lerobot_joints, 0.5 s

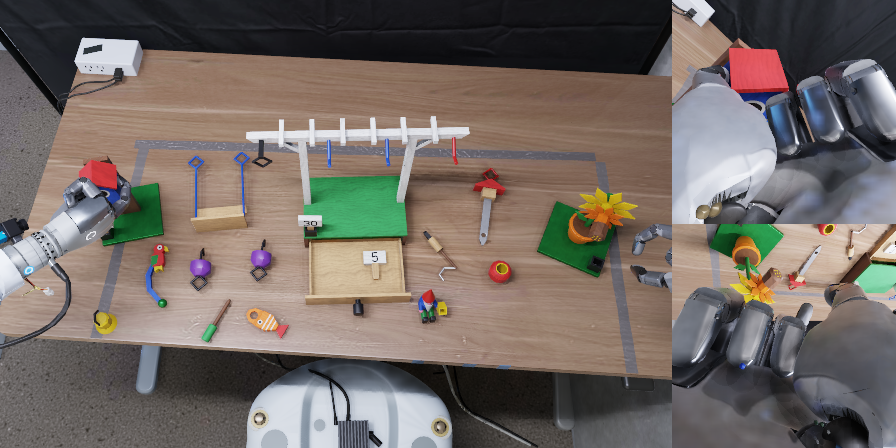R joints -132 -60 68 -111 15 15 27, 399 -424 281, 12 52 -85, -95 30 4, 20, tips -45 -151 233, -41 -176 233, -20 -146 137, 1 -146 132, 19 -154 122. L joints 84 70 -12 -85 126 17 46, 536 484 203, 95 23 -19, 24 -97 3, 49, tips -39 141 235, -39 202 236, -8 146 136, 12 148 131, 31 153 121. Camera 26 25 1133, 43 2 -90, 5 -100 0
{"right_j1.pos": -131.7, "right_j2.pos": -59.7, "right_j3.pos": 68.2, "right_j4.pos": -111.1, "right_j5.pos": 14.8, "right_j6.pos": 15.2, "right_j7.pos": 26.9, "right_grip.pos": 22, "right_thumb_x.pos": -44.6, "right_thumb_y.pos": -150.8, "right_thumb_z.pos": 233.2, "right_index_x.pos": -41.2, "right_index_y.pos": -176.5, "right_index_z.pos": 233.1, "right_middle_x.pos": -20.3, "right_middle_y.pos": -145.7, "right_middle_z.pos": 137.1, "right_ring_x.pos": 0.6, "right_ring_y.pos": -146.2, "right_ring_z.pos": 131.6, "right_little_x.pos": 19.5, "right_little_y.pos": -153.7, "right_little_z.pos": 122.0, "left_j1.pos": 84.4, "left_j2.pos": 70.1, "left_j3.pos": -12.0, "left_j4.pos": -84.9, "left_j5.pos": 125.9, "left_j6.pos": 16.7, "left_j7.pos": 46.3, "left_grip.pos": 51, "left_thumb_x.pos": -38.9, "left_thumb_y.pos": 141.1, "left_thumb_z.pos": 234.6, "left_index_x.pos": -38.9, "left_index_y.pos": 202.3, "left_index_z.pos": 235.9, "left_middle_x.pos": -7.8, "left_middle_y.pos": 146.1, "left_middle_z.pos": 136.2, "left_ring_x.pos": 12.4, "left_ring_y.pos": 147.9, "left_ring_z.pos": 130.5, "left_little_x.pos": 31.0, "left_little_y.pos": 153.5, "left_little_z.pos": 120.7}

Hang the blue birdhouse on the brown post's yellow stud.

{"right_j1.pos": -131.7, "right_j2.pos": -59.7, "right_j3.pos": 68.2, "right_j4.pos": -111.1, "right_j5.pos": 14.8, "right_j6.pos": 15.2, "right_j7.pos": 26.9, "right_grip.pos": 23, "right_thumb_x.pos": -44.3, "right_thumb_y.pos": -151.6, "right_thumb_z.pos": 232.9, "right_index_x.pos": -41.1, "right_index_y.pos": -176.2, "right_index_z.pos": 233.0, "right_middle_x.pos": -20.3, "right_middle_y.pos": -145.7, "right_middle_z.pos": 137.1, "right_ring_x.pos": 0.6, "right_ring_y.pos": -146.2, "right_ring_z.pos": 131.6, "right_little_x.pos": 19.5, "right_little_y.pos": -153.7, "right_little_z.pos": 122.0, "left_j1.pos": 83.4, "left_j2.pos": 69.8, "left_j3.pos": -11.6, "left_j4.pos": -84.8, "left_j5.pos": 126.0, "left_j6.pos": 16.4, "left_j7.pos": 46.2, "left_grip.pos": 4, "left_thumb_x.pos": -38.9, "left_thumb_y.pos": 141.1, "left_thumb_z.pos": 234.6, "left_index_x.pos": -38.8, "left_index_y.pos": 202.2, "left_index_z.pos": 235.9, "left_middle_x.pos": -7.9, "left_middle_y.pos": 146.2, "left_middle_z.pos": 136.1, "left_ring_x.pos": 12.5, "left_ring_y.pos": 147.8, "left_ring_z.pos": 130.6, "left_little_x.pos": 31.0, "left_little_y.pos": 153.5, "left_little_z.pos": 120.7}
